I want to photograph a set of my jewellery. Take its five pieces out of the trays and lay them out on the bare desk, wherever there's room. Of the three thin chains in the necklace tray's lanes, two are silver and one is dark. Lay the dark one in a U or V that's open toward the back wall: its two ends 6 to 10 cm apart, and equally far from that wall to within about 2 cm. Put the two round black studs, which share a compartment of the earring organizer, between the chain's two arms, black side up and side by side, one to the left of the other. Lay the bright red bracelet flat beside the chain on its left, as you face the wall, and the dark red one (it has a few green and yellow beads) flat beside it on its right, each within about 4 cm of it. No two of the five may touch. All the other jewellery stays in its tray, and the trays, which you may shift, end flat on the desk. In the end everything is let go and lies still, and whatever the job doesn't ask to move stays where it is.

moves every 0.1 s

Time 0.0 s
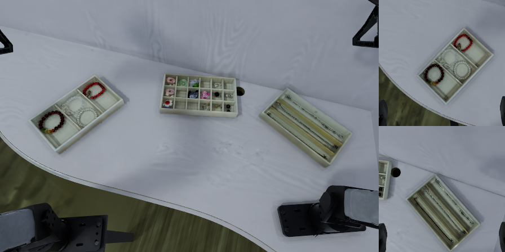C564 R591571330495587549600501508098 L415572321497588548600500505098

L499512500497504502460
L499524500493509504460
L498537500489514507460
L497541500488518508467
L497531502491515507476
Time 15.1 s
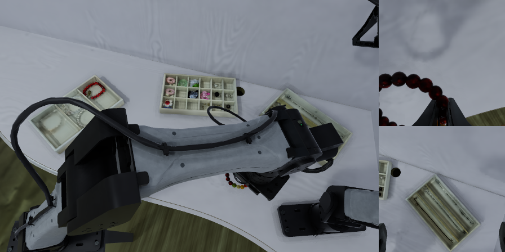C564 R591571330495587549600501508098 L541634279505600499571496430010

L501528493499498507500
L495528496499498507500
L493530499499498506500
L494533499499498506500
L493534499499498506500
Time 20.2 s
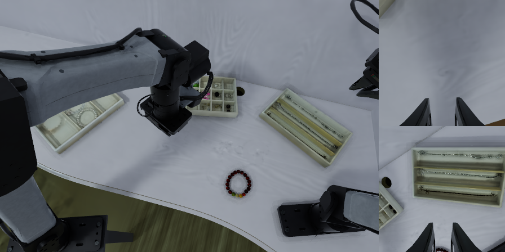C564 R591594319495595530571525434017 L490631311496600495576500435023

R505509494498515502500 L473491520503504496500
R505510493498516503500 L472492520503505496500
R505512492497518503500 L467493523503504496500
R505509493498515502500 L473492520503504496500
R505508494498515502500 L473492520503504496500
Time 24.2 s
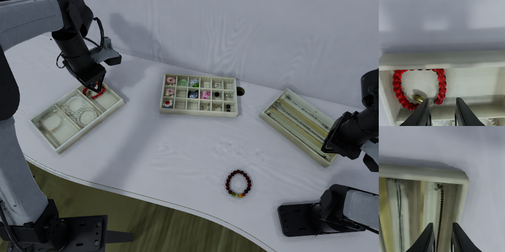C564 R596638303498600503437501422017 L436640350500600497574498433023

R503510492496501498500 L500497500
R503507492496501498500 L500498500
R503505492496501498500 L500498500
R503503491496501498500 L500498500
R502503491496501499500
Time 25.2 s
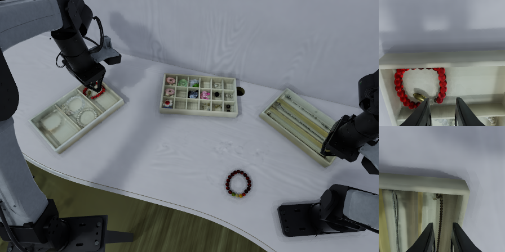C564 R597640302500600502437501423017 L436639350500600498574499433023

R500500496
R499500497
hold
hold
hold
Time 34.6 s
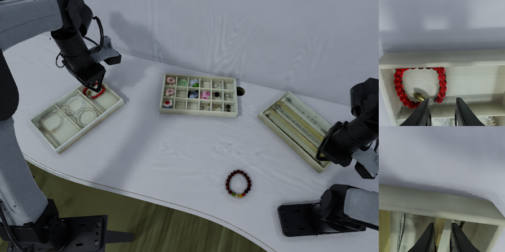C564 R596646301499600499437498422015 L436639350500600498574499433023

R502479507
R503475507
R502473506
R502479504
R501486503
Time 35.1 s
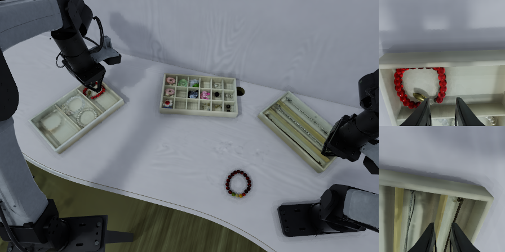C564 R596639301498600498437498422015 L436639350500600498574499433023

R502492503
R502494506
R503494508503501498500
R503494509504500498500
R503495508504500498500
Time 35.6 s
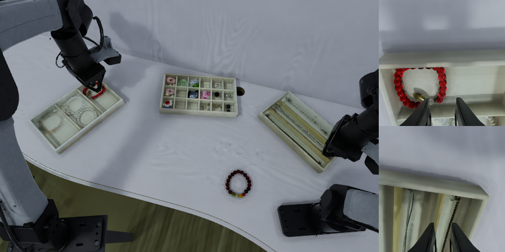C564 R596638301498600498437497422015 L436639350500600498574499433023

R502496505503500499500
R502498504
R502499503
R501500502
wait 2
R497502497
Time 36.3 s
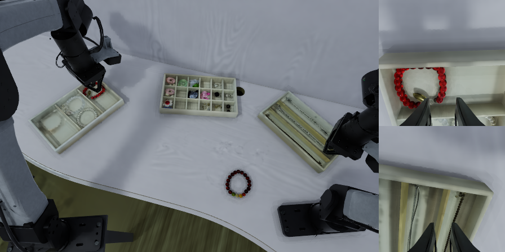C564 R597637302499600500437499422015 L436639350500600498574499433023

R493503494
R492503492
R491507490
R492509489497500500500
R492511489
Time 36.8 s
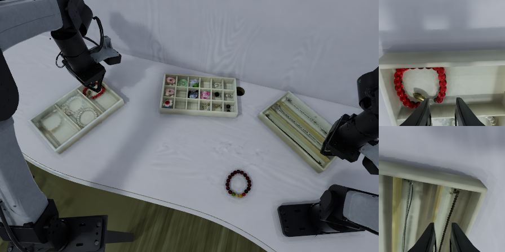C564 R595638301499600502438501422015 L436639350500600498574499433023

R495511491
R497512493
R499512494
R499509495
R499507495
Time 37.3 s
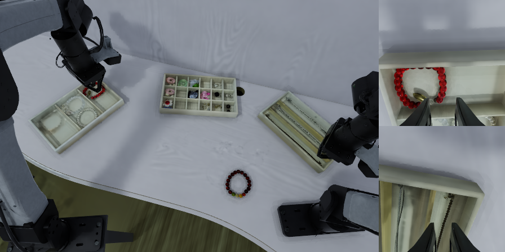C564 R594640300499600501438501422015 L436639350500600498574499433023

R499506495
R499506494
R499506494
R499504495
R500502497
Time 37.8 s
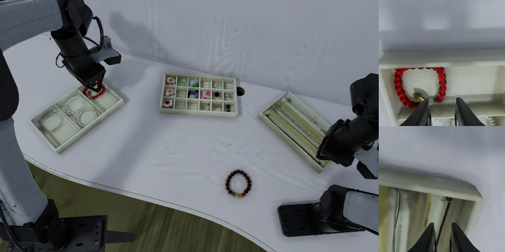C564 R593641300499600501438500422015 L436639350500600498574499433023

R500502498
R500501498
hold
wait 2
R500503500
R499507499
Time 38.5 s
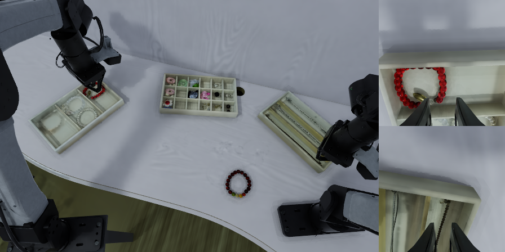C564 R593642299500600500438499422015 L436639350500600498574499433023

R499506499
R499507500
R500507502
R500506502
R500507501
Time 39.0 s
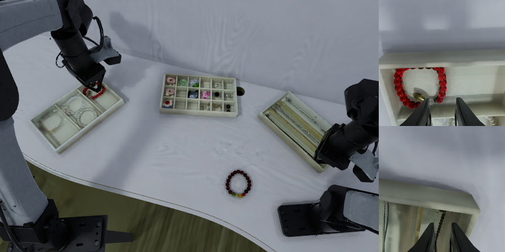C564 R593645298499600499438498422015 L436639350500600498574499433023

R500507502
R500507501
R500504502
R500501502
hold
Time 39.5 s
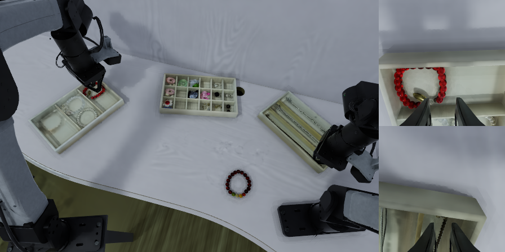C564 R593647298500600499438499422015 L436639350500600498574499433023

hold
hold
R499502502
R499503502
R499504502
R499505501
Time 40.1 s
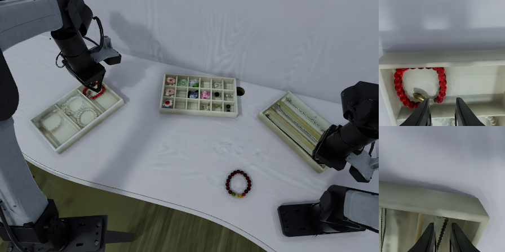C564 R593647299500600499438499422015 L436639350500600498574499433023

R500505501
R500500500
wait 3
R500501500
hold
R500501500500500500495
R500501500500500500495
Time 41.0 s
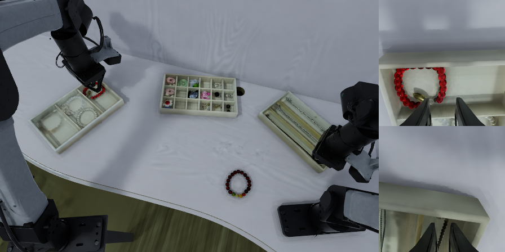C564 R593647299500600499437499422014 L436639350500600498574499433023

R500500500500500500495
R500499501500500500495
R500499501500500500495
R500500500500500500495
R500500500500500500495
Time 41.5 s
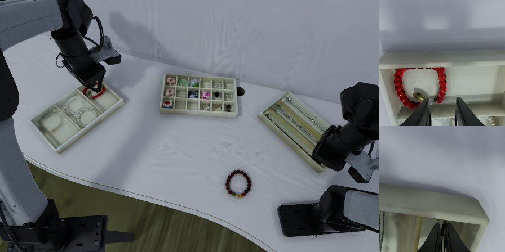C564 R593648299500600499437499422006 L436639350500600498574499433023

R500500500500500500495
R500500500500500500507
R500493500
R500485500
R500478500
R500472501
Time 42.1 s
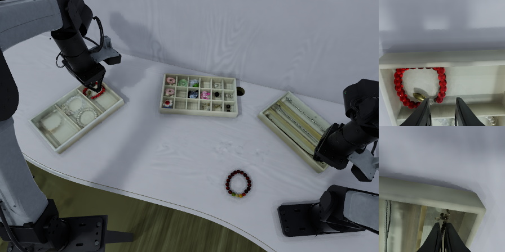C564 R593645299500600500437500422006 L436639350500600498574499433023

R498467501499498500500
R496464499498497500500
R494456501498494501500
R493450501497493501500
R492446501497491501500
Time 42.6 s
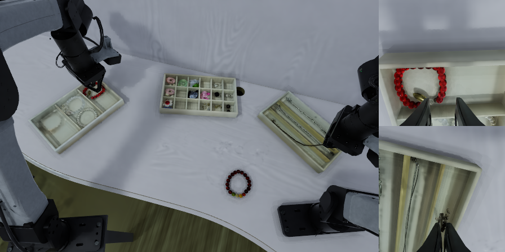C564 R592628304501600504441503419006 L436639350500600498574499433023

R490445500496490501500
R489447497495490501500
R490449497495491501500
R491454496502492500500
R492459496508492499500
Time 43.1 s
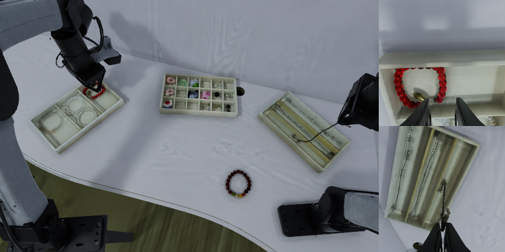C564 R589609308501600507450506413006 L436639350500600498574499433023

R492460497514492499500
R493457501518492498500
R494459504517493499500
R495465505515494499500
R497479504509496499500
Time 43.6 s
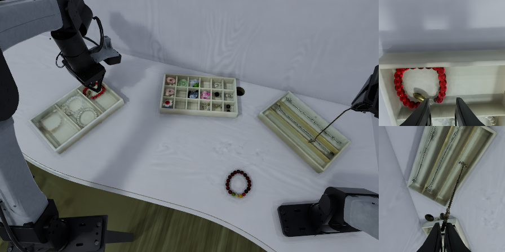C564 R587593309501596528458526413006 L436639350500600498574499433023

R497488502505497500500
R498494501
R498494502
R498494502
R498494502
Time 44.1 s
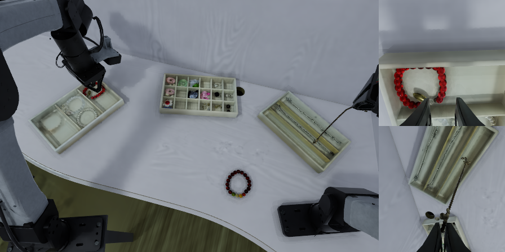C564 R587592308501596529460527413006 L436639350500600498574499433023

R499495502
R499497501
R499498500
hold
hold
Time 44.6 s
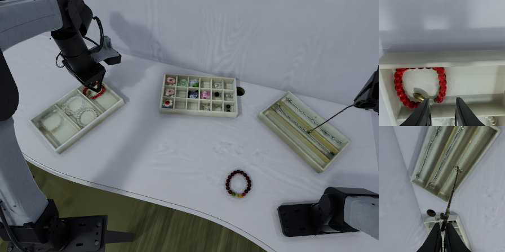C564 R587591309501595530460528413006 L436639350500600498574499433023

hold
hold
hold
hold
hold
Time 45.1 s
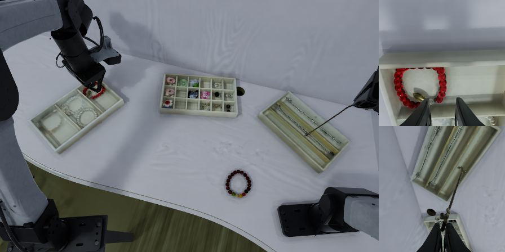C564 R586591309500595531460528413006 L436639350500600498574499433023

hold
hold
hold
hold
hold
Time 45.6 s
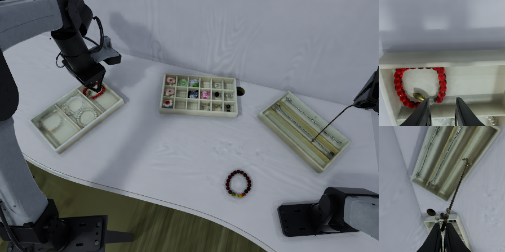C564 R586591309500595531460528413006 L436639350500600498574499433023

hold
hold
hold
hold
hold
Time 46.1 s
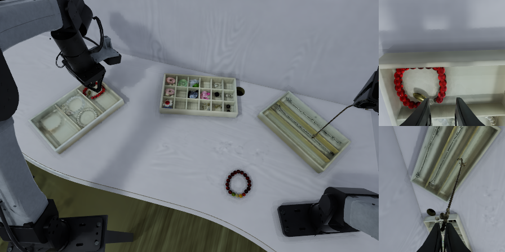C564 R586591309500595531460528413006 L436639350500600498574499433023

hold
hold
hold
hold
hold
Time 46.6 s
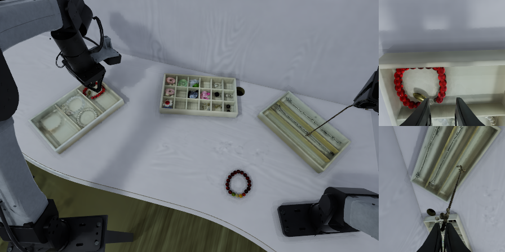C564 R586591309500595531460528413006 L436639350500600498574499433023

hold
hold
hold
hold
hold
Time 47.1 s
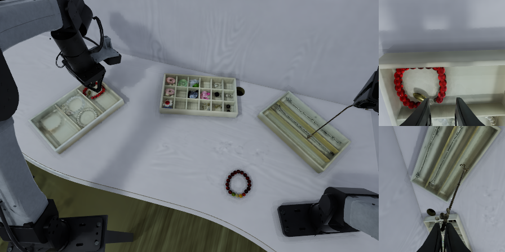C564 R586591309500595531460528413006 L436639350500600498574499433023

hold
hold
hold
hold
hold
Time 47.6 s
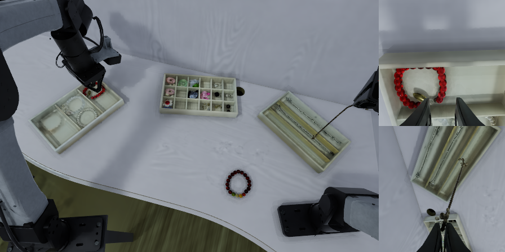C564 R586591309500595531460528413006 L436639350500600498574499433023

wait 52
R493500503499495498500
R486501505498489497500
R477501508497482496500
R474501510497479495500
R473501510497476495500
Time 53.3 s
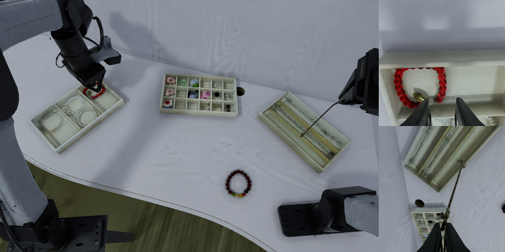C564 R580591311498596528475527407006 L436639350500600498574499433023

R473500510497475496500
R470501511497475497500
R465501512496474497500
R460502513496473497500
R457501513496473497500
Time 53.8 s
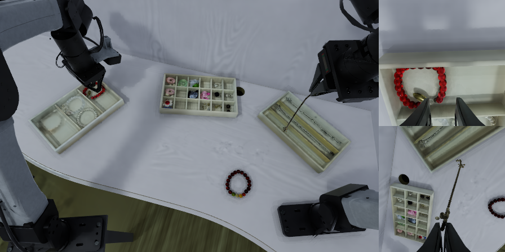C564 R565592316493598521512522403006 L436639350500600498574499433023

R470501509498481498500
R470501509498481498500
R467501509498480498500
R471501508499483499500
R469503509498481498500
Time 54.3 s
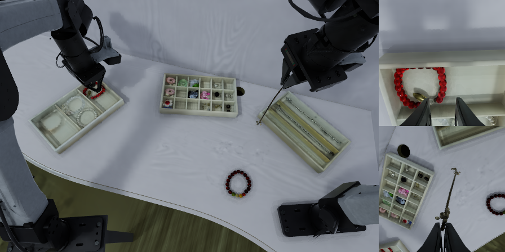C564 R552592320492598517536519409006 L436639350500600498574499433023

R467502510499479498500
R470501509500482499500
R468504508500481498500
R466503509500479498500
R470501508500482499500
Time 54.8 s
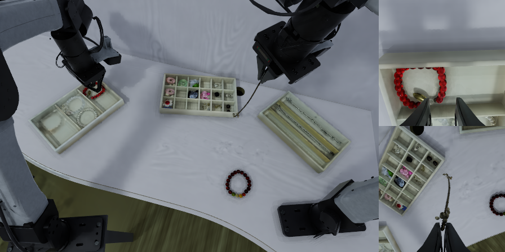C564 R540592324490598515557518420006 L436639350500600498574499433023

R467505509500480498500
R466507507500478498500
R471504505500482498500
R468508505499485499500
R465509504499488499500
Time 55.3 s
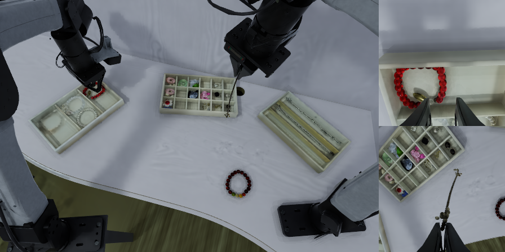C564 R530593327489598514571517432006 L436639350500600498574499433023

R465509504499490500500
R462513502498490499500
R461515502498491499500
R463513502499492500500
R472519487496493497500
